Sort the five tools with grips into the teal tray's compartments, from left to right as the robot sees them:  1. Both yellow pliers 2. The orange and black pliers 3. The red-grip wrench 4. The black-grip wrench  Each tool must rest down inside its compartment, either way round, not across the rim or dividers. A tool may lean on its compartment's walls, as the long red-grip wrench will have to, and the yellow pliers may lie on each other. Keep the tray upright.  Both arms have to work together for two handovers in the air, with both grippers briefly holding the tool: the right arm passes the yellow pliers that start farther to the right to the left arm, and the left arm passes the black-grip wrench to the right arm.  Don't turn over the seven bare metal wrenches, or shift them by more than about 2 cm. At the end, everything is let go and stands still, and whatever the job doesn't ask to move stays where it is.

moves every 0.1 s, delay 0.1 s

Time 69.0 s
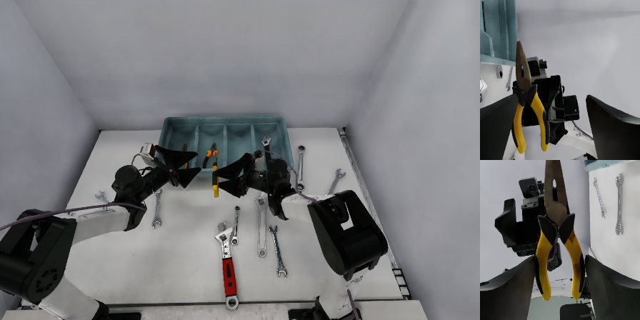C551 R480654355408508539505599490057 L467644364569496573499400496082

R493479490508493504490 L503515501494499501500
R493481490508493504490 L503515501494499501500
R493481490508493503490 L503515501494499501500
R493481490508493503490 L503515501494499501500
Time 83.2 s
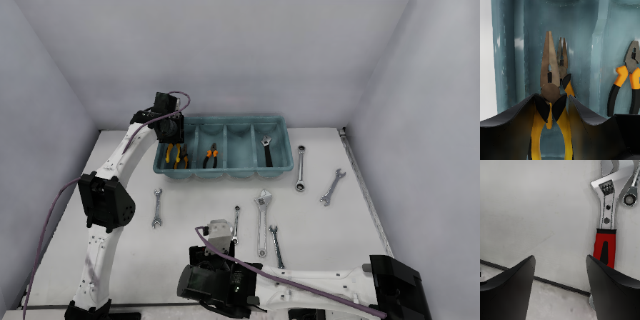C551 R477673297468569565595522523060 L437670409495576565600504504039

R551529514506505473500 L504473518513500496490
R543520511505504477500 L504473518513500496490
R533509507505503483500 L504473518513500496490
R527504505504502486500 L504471518513500496490
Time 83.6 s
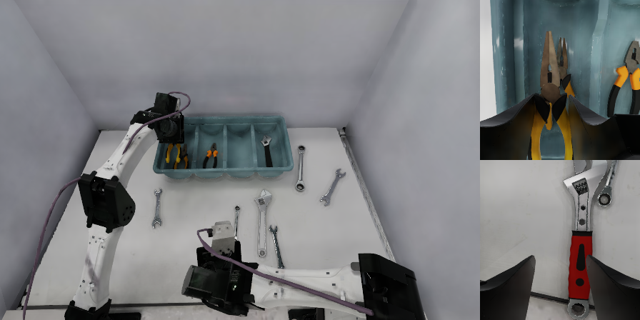C551 R484679299478570568597510521060 L437670409494576564600504504039

R526504504504502487500 L504470519513500496490
R525504504503502487500 L504471517512500496490
R525504503503502488500 L504471516512500496490
R525504503503502488500 L503471516512500496490
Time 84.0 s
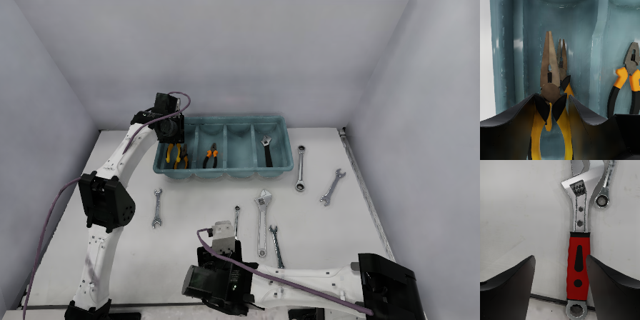C551 R484679300479570568597509521060 L438670409495576565600504504039

R525504503503502488500 L504471516512500496490
R525504503503502488500 L504471516512500496490
R525504503503502488500 L503471516512500497490
R525504503503502488500 L503472516512500497490
R523504502502502488500 L503472516512500496490
R519504501501501490500 L504472516512500496490
R514503500501501493500 L504472515511500496490
